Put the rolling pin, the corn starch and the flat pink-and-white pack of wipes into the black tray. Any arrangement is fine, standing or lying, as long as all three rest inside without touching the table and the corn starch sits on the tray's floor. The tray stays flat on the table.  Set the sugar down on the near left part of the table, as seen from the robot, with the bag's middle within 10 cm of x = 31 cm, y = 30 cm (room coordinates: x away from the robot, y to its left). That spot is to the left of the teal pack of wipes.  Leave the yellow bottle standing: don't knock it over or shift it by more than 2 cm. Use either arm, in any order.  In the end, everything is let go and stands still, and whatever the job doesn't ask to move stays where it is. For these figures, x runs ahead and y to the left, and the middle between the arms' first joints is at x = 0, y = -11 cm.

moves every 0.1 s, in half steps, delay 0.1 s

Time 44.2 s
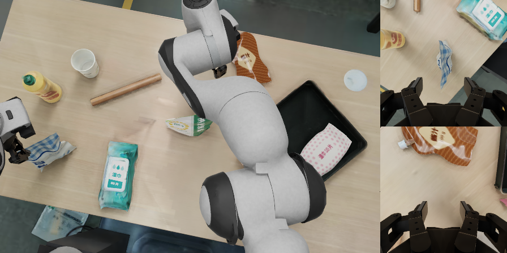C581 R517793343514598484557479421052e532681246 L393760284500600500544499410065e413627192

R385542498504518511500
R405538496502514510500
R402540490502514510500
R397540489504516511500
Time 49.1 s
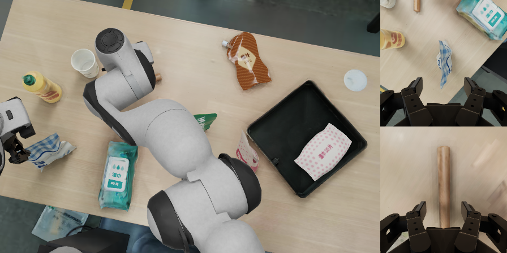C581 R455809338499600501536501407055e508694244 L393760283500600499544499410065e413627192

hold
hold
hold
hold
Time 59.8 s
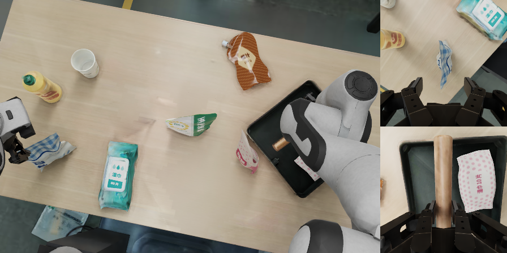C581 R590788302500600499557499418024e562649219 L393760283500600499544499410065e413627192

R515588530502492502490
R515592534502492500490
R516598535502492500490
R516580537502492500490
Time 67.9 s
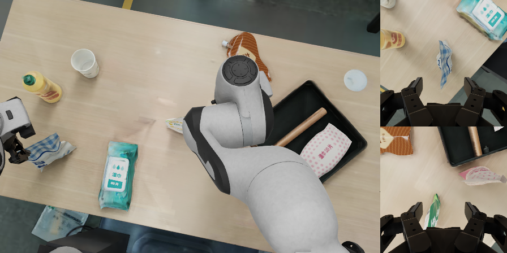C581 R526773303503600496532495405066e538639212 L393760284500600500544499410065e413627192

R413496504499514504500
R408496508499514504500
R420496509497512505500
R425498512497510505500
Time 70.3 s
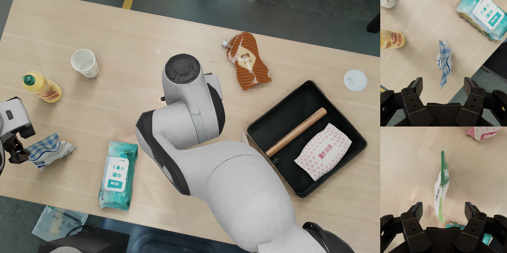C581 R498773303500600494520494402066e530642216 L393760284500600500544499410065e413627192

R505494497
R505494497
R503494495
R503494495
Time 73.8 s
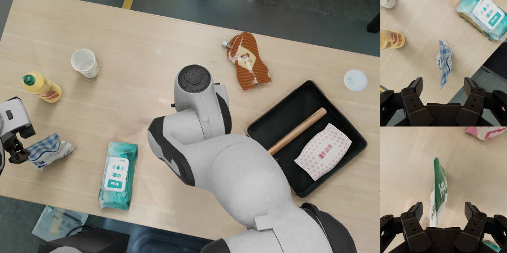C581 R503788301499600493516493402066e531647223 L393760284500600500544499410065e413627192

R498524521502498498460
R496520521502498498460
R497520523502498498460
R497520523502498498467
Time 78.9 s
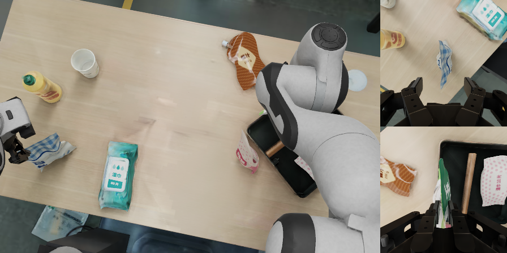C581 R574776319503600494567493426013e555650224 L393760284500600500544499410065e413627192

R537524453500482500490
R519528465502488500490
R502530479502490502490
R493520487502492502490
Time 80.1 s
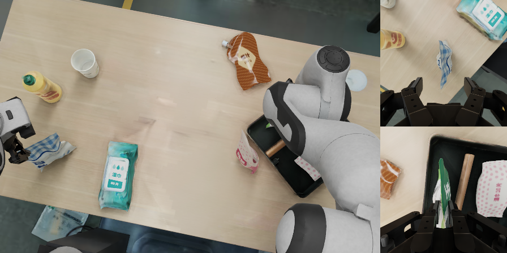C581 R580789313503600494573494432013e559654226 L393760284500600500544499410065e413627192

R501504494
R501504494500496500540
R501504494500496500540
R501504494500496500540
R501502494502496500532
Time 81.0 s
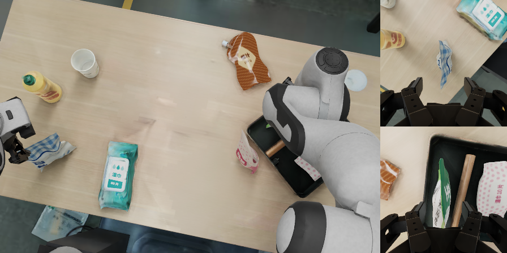C581 R580791314504600495573494432058e560654227 L393760284500600500544499410065e413627192

R498490492
R498490492
R498490492
R498492492
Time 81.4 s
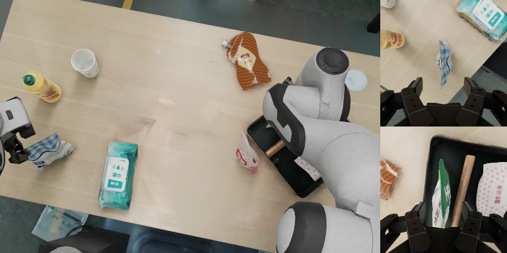C581 R580790313504600495574494433058e560654226 L393760284500600500544499410065e413627192

R499496494
R499498496
hold
hold
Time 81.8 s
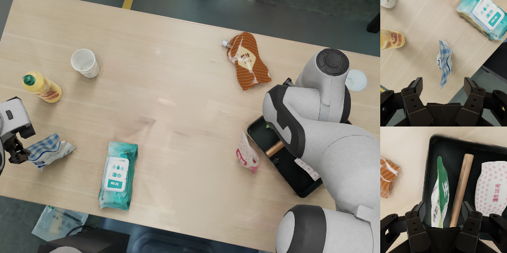C581 R580789312504600495574494433058e559653225 L393760284500600500544499410065e413627192

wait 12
R498502502
R498502502
R498502502
R498502502
R498502502
hold
hold
hold
hold
hold
R498478502
R498454502
R500418502
R501386496
R502360489
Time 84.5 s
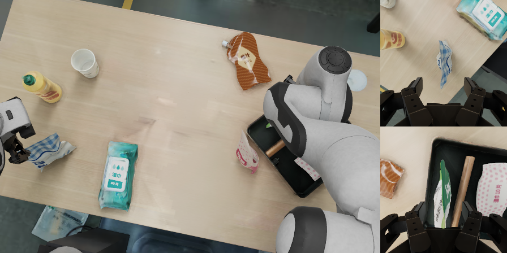C581 R580785314503600497574495433058e559651224 L393760284500600500544499410065e413627192

R501348484
R498354480
R497368478
R497412478
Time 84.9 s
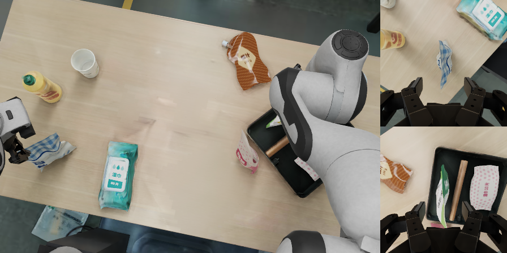C581 R580766315503600497574496433058e556644217 L393760284500600500544499410065e413627192

R498450480
R498480480494500501500
R498494480494500501500
R500496482494500501500
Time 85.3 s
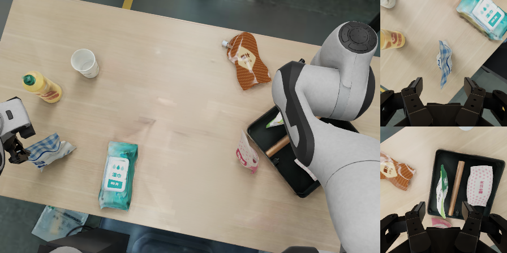C581 R580757315504600498574496433058e554641212 L393760284500600500544499410065e413627192

R498496482494500499500
R499494486
R498492490
R501492494
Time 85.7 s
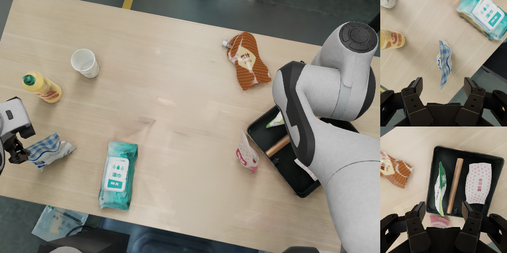C581 R580758313503600495574494433058e554641212 L393760284500600500544499410065e413627192

R501492496
R503492497
R503494497
R502496498
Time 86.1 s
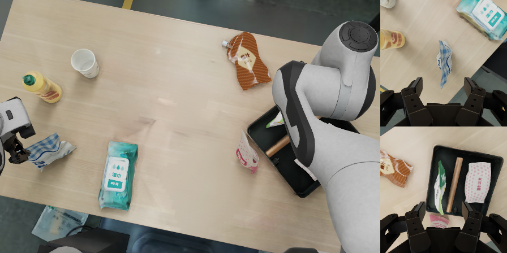C581 R580757313503600495574494433058e554641212 L393760284500600500544499410065e413627192

hold
hold
hold
hold
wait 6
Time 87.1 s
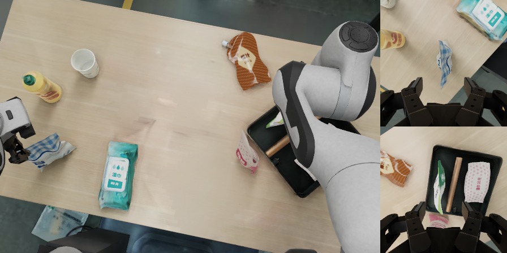C581 R580757312503600495574494433058e554640212 L393760284500600500544499410065e413627192

hold
hold
hold
hold
hold
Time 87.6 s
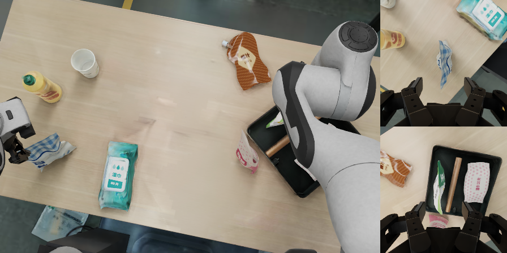C581 R580757312504600495574493433058e554640212 L393760284500600500544499410065e413627192

hold
hold
hold
hold
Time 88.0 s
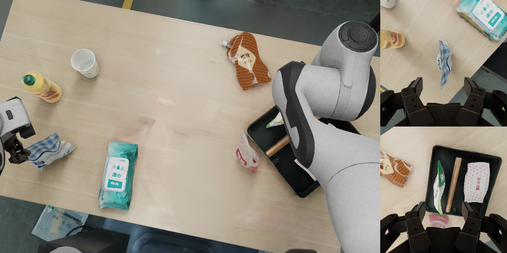C581 R580757312504600495574493433058e554640212 L393760284500600500544499410065e413627192

hold
hold
hold
hold
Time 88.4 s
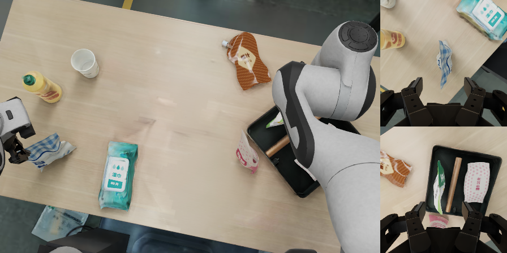C581 R580757312504600495574493433058e554640212 L393760284500600500544499410065e413627192

done
